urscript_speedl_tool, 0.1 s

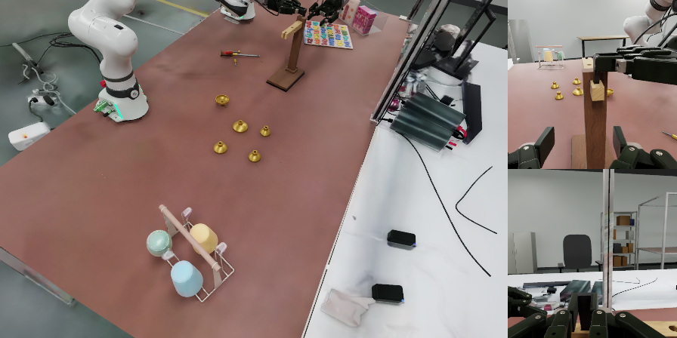R 259 549 1302, 83 0 -55, -55 -1 -83, 18. L 335 608 1349, -65 25 -72, -74 0 67, 70. Camera 859, 6 80 59, 100 -7 0

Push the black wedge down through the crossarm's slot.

speedl(in_tool([0.003, -0.001, -0.001, -0.04, 0.02, 0.04]), a=5) # right
rq_move(160) # right
speedl(in_tool([-0.011, 0.034, 0.024, 0.03, -0.12, -0.33]), a=5) # left
rq_move(121) # left
